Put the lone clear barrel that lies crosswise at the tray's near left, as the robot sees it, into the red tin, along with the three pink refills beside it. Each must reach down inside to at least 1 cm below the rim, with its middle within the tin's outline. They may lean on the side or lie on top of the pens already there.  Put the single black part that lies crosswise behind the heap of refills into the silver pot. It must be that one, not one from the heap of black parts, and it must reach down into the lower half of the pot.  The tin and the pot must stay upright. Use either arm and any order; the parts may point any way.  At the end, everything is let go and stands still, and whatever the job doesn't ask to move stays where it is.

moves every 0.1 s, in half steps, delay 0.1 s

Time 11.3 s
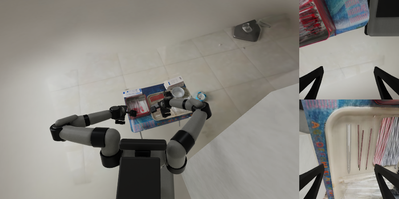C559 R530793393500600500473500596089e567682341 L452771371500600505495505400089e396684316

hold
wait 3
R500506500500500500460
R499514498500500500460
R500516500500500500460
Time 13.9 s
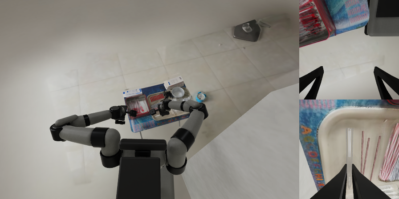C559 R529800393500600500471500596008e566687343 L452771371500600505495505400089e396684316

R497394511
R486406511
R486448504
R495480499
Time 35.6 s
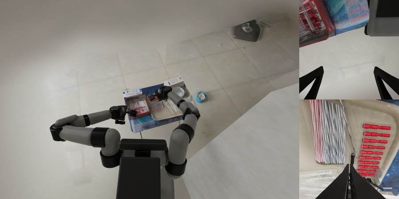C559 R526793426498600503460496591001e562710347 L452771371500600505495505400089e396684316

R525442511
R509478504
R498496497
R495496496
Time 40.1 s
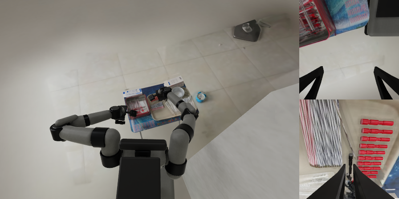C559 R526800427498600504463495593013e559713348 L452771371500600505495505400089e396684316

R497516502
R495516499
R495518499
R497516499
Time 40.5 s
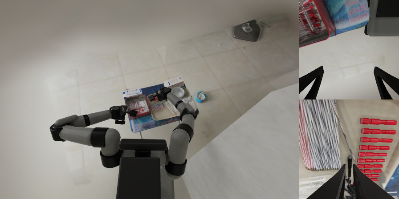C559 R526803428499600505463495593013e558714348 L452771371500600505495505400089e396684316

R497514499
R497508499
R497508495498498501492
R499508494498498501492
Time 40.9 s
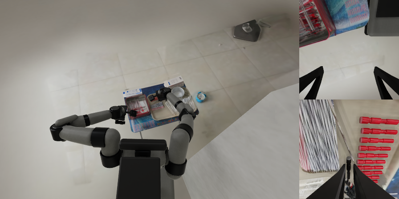C559 R526804429499600505463495593011e557715349 L452771371500600505495505400089e396684316

R499508494
R499508494
R499508494
R498506497
R500506496
R500506496
R500506496
R500506496
R500500500
hold
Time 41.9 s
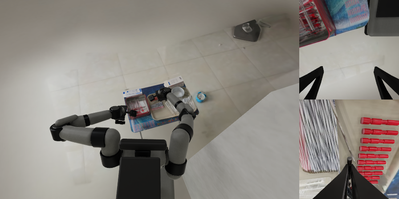C559 R526804429498600505463495593005e557715349 L452771371500600505495505400089e396684316

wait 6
R499490498
R499478498
R501436502
R503400501
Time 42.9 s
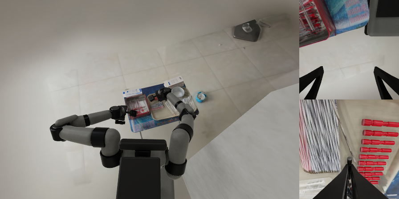C559 R526803427498600504462495592005e558714348 L452771371500600505495505400089e396684316

R518384515
R532396518
R526442508
R512478500
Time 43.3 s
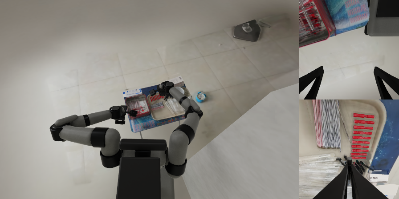C559 R529784430498600506462494592005e564705347 L452771371500600505495505400089e396684316

R500494496
R496494498
R495494499
R496496498
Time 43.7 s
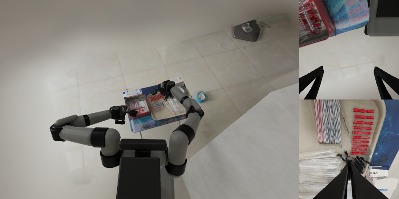C559 R530783430499600506463494593005e565704347 L452771371500600505495505400089e396684316

R499496498
R498496501
hold
hold
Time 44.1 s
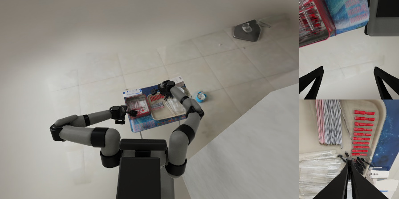C559 R529782430498600505463495593005e565704347 L452771371500600505495505400089e396684316

hold
R516504511507508503500e507504496
R558512538518530508500e521516488
R616520566535554512500e534528480
R668528567541564506500e544534472
R681530546537560499500e541534471
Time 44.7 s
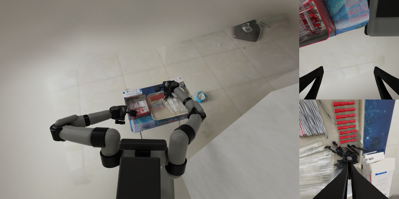C559 R542783439495597523486476596005e569707345 L452771371500600505495505400089e396684316

R633522521523540496500e527524479
R559512505510516497500e511510491
R509504504
R499498505
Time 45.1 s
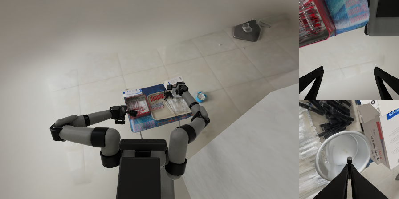C559 R565788442504594535509465593005e574711341 L452771371500600505495505400089e396684316

R499496505
R500496504
R500496504
R502496503
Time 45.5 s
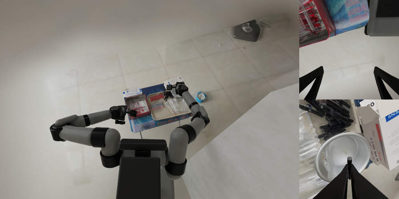C559 R565788443504593536509464593005e574711341 L452771371500600505495505400089e396684316

hold
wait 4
R499512503
R499524503
R492534502
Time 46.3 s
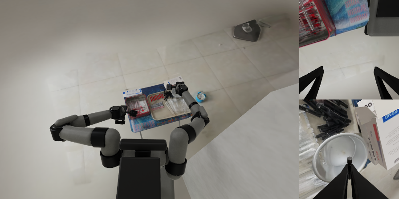C559 R564788444505593537509462592005e573712342 L452771371500600505495505400089e396684316

R496536500
R493540500
R493538500
R491536501
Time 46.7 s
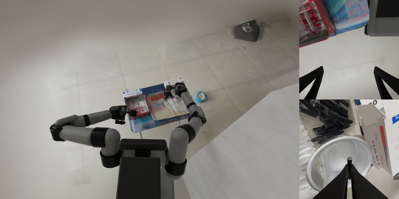C559 R564793445505593537509462592005e570714343 L452771371500600505495505400089e396684316

R493530500
R492518498499500503507
R493508497499500503507
R496504498499500503505
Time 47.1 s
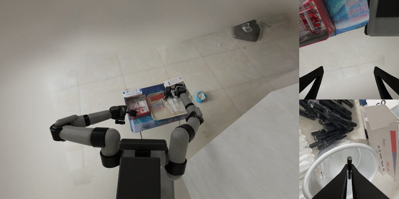C559 R564797445505593537509462592008e567716344 L452771371500600505495505400089e396684316

R498504497
R499504498
R498506497
R496494498
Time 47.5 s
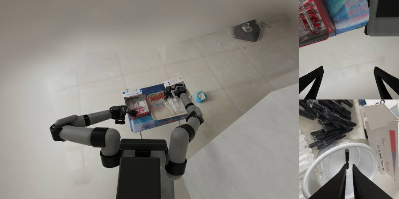C559 R564797446505593537509462592010e568716344 L452771371500600505495505400089e396684316

R498484497
R499454498
R503432498
R505404492502500499519
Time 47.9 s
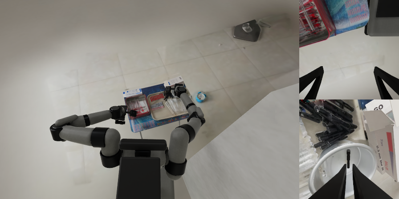C559 R563793444503593537509463593010e571714342 L452771371500600505495505400089e396684316

R506396478501502497519
R505420462499502498530
R507440456499502498521
R509470472497502499512
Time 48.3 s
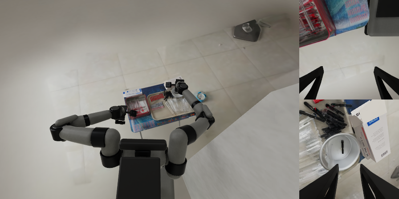C559 R562775441504592539509461592042e579705338 L452771371500600505495505400089e396684316

R509492488
R504502495
R502502496
hold
R501502497
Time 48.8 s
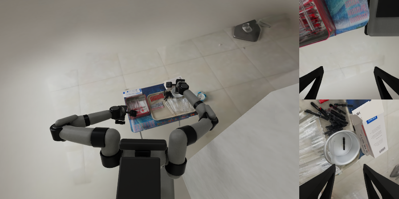C559 R562771439504592539508461592049e582702336 L452771371500600505495505400089e396684316

hold
hold
hold
hold
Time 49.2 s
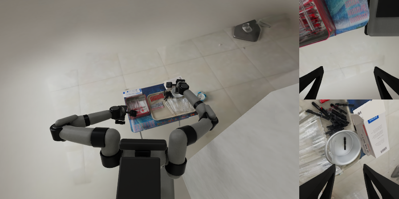C559 R562772438504592538509462592049e582702336 L452771371500600505495505400089e396684316

hold
hold
hold
hold
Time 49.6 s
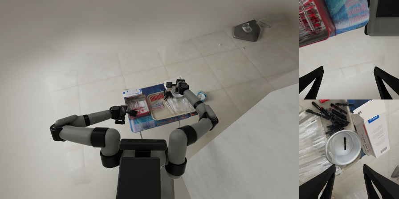C559 R562772438504593538509462592049e582702336 L452771371500600505495505400089e396684316

hold
hold
hold
hold
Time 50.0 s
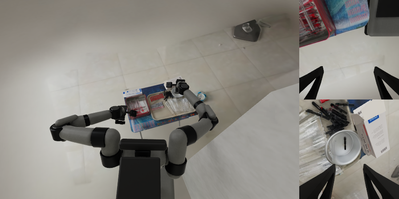C559 R562772438504593538509462592049e582702336 L452771371500600505495505400089e396684316

hold
hold
hold
hold
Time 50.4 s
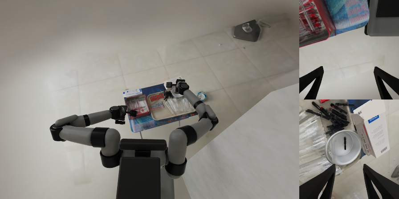C559 R562772438504593538509462592049e582702336 L452771371500600505495505400089e396684316

done
